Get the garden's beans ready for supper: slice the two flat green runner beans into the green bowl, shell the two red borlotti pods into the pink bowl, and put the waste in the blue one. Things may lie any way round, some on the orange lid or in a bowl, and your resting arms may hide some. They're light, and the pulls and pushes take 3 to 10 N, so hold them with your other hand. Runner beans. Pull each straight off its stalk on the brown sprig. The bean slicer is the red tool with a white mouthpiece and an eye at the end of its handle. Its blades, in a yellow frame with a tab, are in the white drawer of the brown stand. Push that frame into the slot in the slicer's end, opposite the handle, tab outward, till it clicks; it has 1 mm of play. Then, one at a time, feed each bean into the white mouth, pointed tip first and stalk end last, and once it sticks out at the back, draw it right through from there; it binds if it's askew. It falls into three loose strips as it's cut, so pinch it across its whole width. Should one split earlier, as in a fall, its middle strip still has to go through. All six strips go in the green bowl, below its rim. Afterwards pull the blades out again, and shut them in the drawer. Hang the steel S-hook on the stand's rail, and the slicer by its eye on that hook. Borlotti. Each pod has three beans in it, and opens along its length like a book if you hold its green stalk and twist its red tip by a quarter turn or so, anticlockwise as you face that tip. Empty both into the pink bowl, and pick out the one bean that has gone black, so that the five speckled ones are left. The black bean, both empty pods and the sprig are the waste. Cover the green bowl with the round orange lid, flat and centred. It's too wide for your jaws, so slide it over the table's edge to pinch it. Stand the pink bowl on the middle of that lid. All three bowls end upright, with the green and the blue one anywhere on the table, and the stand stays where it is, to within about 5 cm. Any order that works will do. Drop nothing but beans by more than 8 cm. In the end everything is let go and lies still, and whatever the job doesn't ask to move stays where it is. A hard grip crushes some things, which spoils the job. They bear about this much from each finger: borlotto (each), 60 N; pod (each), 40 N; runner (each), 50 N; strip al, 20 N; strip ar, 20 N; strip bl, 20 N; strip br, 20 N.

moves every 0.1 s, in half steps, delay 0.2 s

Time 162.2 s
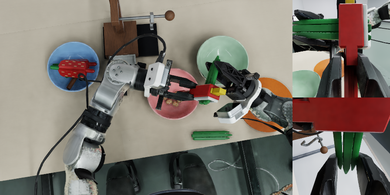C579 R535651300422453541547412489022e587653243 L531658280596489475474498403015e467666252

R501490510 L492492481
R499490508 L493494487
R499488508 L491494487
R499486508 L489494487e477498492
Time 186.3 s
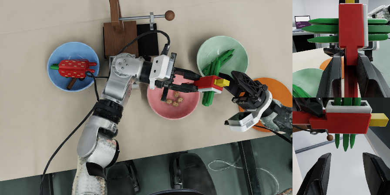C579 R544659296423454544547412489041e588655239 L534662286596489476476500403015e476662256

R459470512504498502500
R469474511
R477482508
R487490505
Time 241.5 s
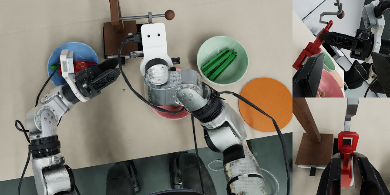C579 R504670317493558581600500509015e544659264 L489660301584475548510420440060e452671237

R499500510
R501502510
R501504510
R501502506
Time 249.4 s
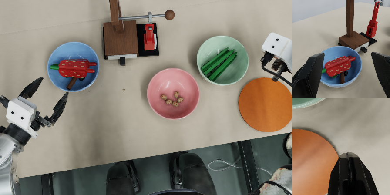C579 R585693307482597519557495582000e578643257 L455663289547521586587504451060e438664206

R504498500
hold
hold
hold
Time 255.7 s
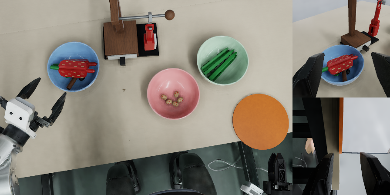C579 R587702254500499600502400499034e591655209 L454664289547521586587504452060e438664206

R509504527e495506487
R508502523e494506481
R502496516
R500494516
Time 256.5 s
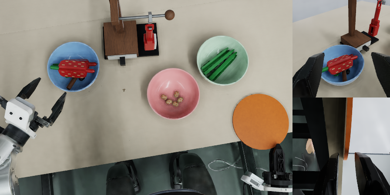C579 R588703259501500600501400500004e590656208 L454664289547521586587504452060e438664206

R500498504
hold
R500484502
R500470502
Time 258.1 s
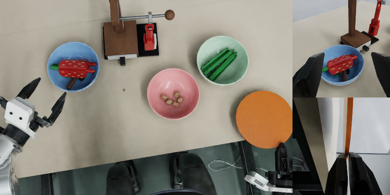C579 R588696259501499600501400499004e592650207 L454664289547521586587504452060e438664206

hold
R477470534512492503496
R453438570523486506496
R434428600521482506496
R429432611514482503496
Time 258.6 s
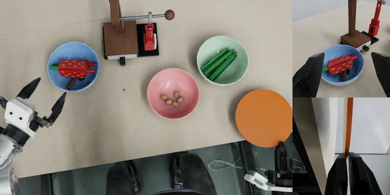C579 R585692264497494600503400494004e593649209 L454664289547521586587504452060e438664206

R428454617494486495496
R430468622481488488496
R431478624471492485496
R432482622470492483496
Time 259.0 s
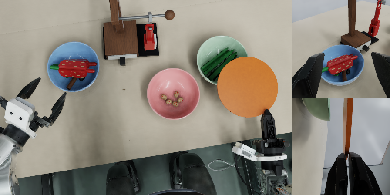C579 R572683285487493599503400493004e593649218 L454664289547521586587504452060e438664206

R456494574479496490496
R483500530489498493496
R498502504
R495490506
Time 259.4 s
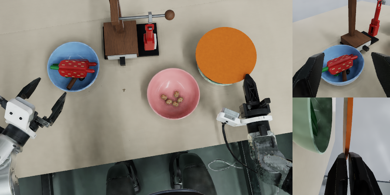C579 R564682299484508598496400507004e593651227 L454664289547521586587504452060e438664206

R495486508
R497486508
R497488508
R497490506
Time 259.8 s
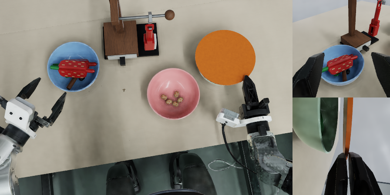C579 R564682299484509598496400508004e593651227 L454664289547521586587504452060e438664206

R500492504
R500496502
hold
hold
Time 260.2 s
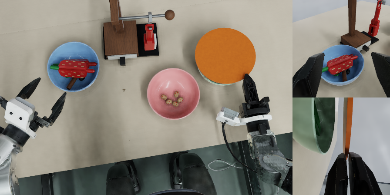C579 R564681300483507598495400507004e592651228 L454664289547521586587504452060e438664206

hold
R500512498502500502496
R500524496504498504496
R501534494504498504496
R501536492504498504496
R501532492
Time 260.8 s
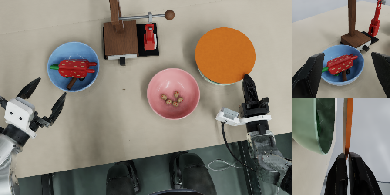C579 R564683300483505598497400504004e592653227 L454664289547521586587504452060e438664206

R501526494502498502496
R498518496500500502527
R498512496500500502527
R498508496498500502520
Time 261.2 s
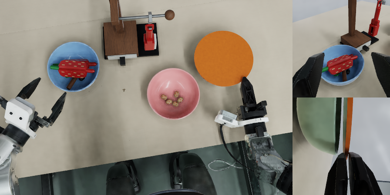C579 R564686299482502598498400502011e591656227 L454664289547521586587504452060e438664206

R500508496
R500510496
R500510496
R500510496
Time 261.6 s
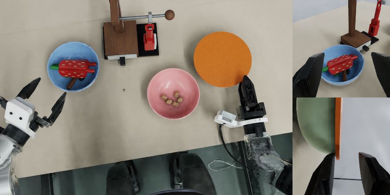C579 R563686299482502598499400501030e591656227 L454664289547521586587504452060e438664206

R502508498
R502506498
R507504491
R512502485
R514498485
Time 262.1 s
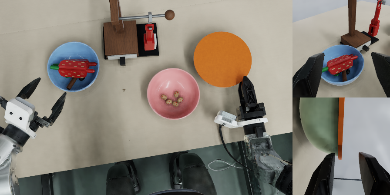C579 R564688299482503598499400503030e591656226 L454664289547521586587504452060e438664206

R509492493
R507492493
R509492493
R511494491
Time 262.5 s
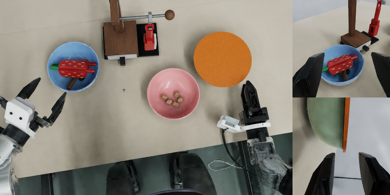C579 R566688296482504598499400504030e592655225 L454664289547521586587504452060e438664206

R511492489
R507494493
R504494498
R500494502
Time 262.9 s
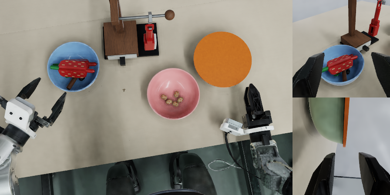C579 R568688294482504598499400504030e592653224 L454664289547521586587504452060e438664206

R500494500
R500494500
R500496500
R500496502
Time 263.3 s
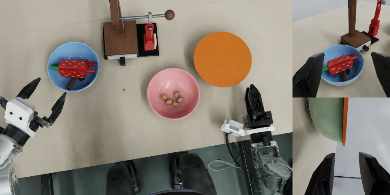C579 R568688294482503598499400503030e592653224 L454664289547521586587504452060e438664206

R502498500
hold
hold
hold
hold
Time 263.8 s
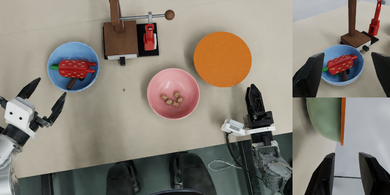C579 R568687294482503598499400503030e593651224 L454664289547521586587504452060e438664206

R481484490491496507500
R460466478483492512500
R417456490465482525500
R385454509452474535500
R370460515444470539500
R373466507440470538500
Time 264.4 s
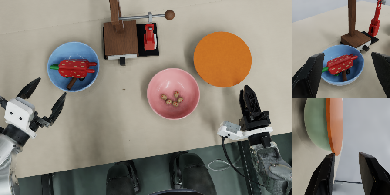C579 R557681293472517595509403520030e594646226 L454664289547521586587504452060e438664206

R391484487433470530495
R408498473429472523495
R428516455428472515500
R441522446427472511500
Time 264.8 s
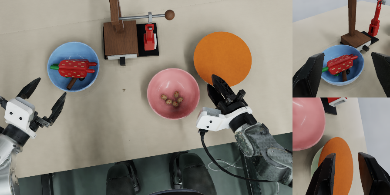C579 R537676293451542576520420557026e592644234 L454664289547521586587504452060e438664206

R456532433425472505500e489486531
R465532432427474503500e487490533
R469540425426474501500
R469540425426474501500
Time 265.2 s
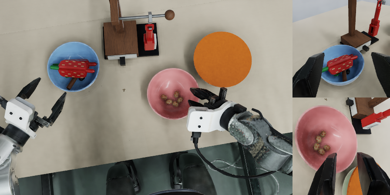C579 R527679283438565543509451587026e590643240 L454664289547521586587504452060e438664206

R481528452450482499500
R494514479474492497500
R500506496492500499500
hold
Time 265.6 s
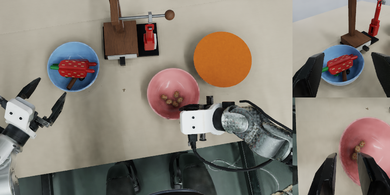C579 R523684273435575513498481598026e588644244 L454664289547521586587504452060e438664206

R496498502
R496496504
R498496504
hold
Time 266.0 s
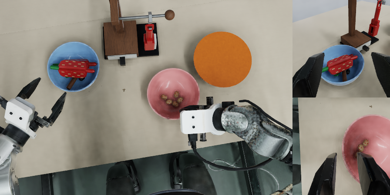C579 R523684273435575513498482598026e588644244 L454664289547521586587504452060e438664206

hold
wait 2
R492514501
R486530503
R483544504
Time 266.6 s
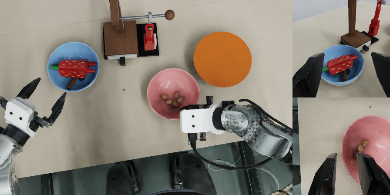C579 R523684273434574512499482598026e587645245 L454664289547521586587504452060e438664206

R487548507
R491540505
R496532502
R500520500
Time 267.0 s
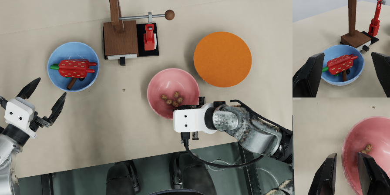C579 R519691274434574513499482598026e585650247 L454664289547521586587504452060e438664206

R500510498
R500506498500498498474
R500504498500498498474
R500504498500498498487
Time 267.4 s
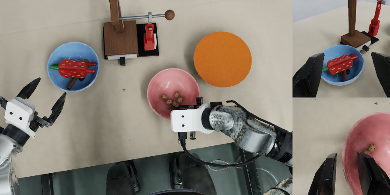C579 R519693274434574513499482598013e584651247 L454664289547521586587504452060e438664206

hold
hold
hold
R502472498
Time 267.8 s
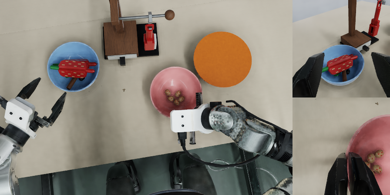C579 R519693275435575513498482598004e584651248 L454664289547521586587504452060e438664206

R500442498
R498444500
R496466500
R500490500
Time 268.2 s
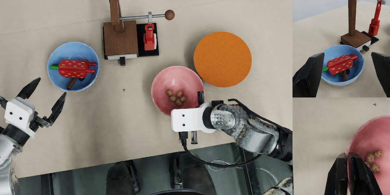C579 R519687275436575513498482598004e584649248 L454664289547521586587504452060e438664206

R500492502
R498494502
R498492502
R498494502
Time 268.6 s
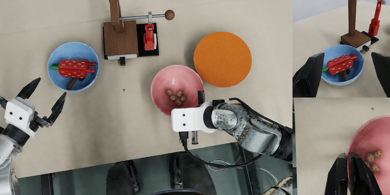C579 R519687274436576512498483598004e585648249 L454664289547521586587504452060e438664206

R500496502
hold
hold
hold
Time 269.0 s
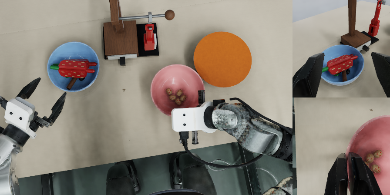C579 R519686274435575512498482598004e585647249 L454664289547521586587504452060e438664206

hold
R507462529500514498496
R514422558501526494496
R534408580499542492496
R552422584495554491496
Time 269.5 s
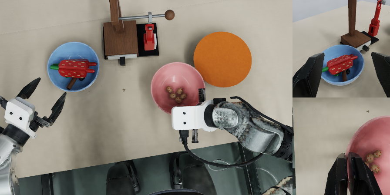C579 R519679279436575517502479598004e584645250 L454664289547521586587504452060e438664206

R569454579490562495496
R578472580492564499496
R587492577494566499496
R589494577498566500496
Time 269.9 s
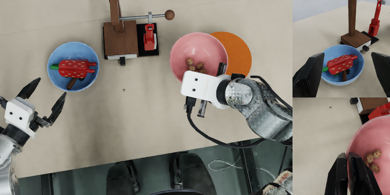C579 R529669292448578534533482593004e582639254 L454664289547521586587504452060e438664206

R561516550498546500496e505496494
R532534525498524502496e507502493
R509530507498508502496
R502516504
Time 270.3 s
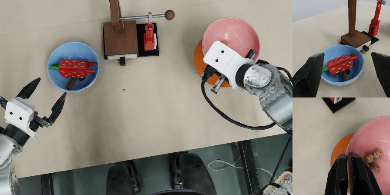C579 R540671302460578547558482579004e582639253 L454664289547521586587504452060e438664206

R502500504
hold
hold
hold
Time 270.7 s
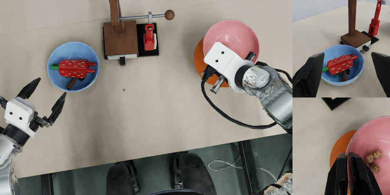C579 R540673302460578548559482579004e583639252 L454664289547521586587504452060e438664206

hold
hold
hold
hold
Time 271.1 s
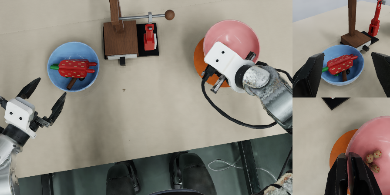C579 R540673302460578548559483579004e583640252 L454664289547521586587504452060e438664206

R498510496500498498496
R497522490
R495526489
R493522489502496500496
R492508497
R494502499
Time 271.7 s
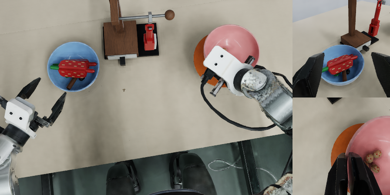C579 R541677301461579547559482579004e583641252 L454664289546521586587504452060e438664206

R498500500500498500520
R498500498500498500520
R498500498500498498515
hold
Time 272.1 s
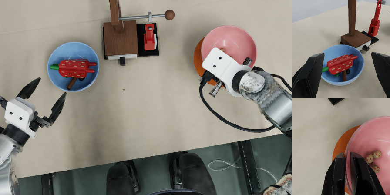C579 R540677301460579547559482579021e584642251 L454664289547521586587504452060e438664206

hold
hold
hold
hold
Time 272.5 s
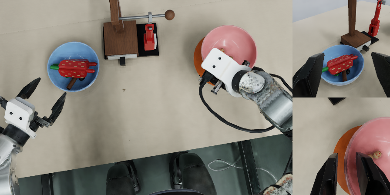C579 R540677300461579547558481579023e584641251 L454664289546521586587504452060e438664206

hold
R504486496
R507472493
R511462487
R510458485
R507472489e509472489
R503486494e505482490
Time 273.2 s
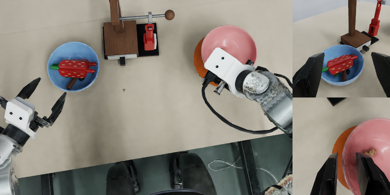C579 R542672299461579548558480579023e584638251 L454664289546521586587504452060e438664206

R500500496
R498504498
hold
hold
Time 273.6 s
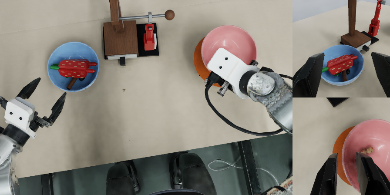C579 R542670298461579548557480579023e585636250 L454664289547521586587504452060e438664206

hold
hold
hold
R466492497508496521519
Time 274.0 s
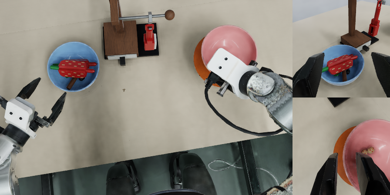C579 R542670298461579547557481580023e585637249 L454664289547521586587504452060e438664206

R430484493516490538519
R400478490521484552528
R391470489525480555519
R388490479516474558511
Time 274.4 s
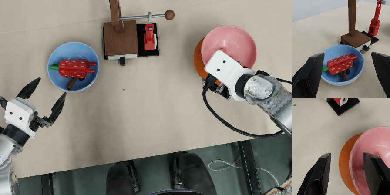C579 R533670297447569549558487581049e585642248 L454664289546521586587504452060e438664206

R385510466512468559500
R424508476510476539500
R465500488508488517500
R494496497506496503500
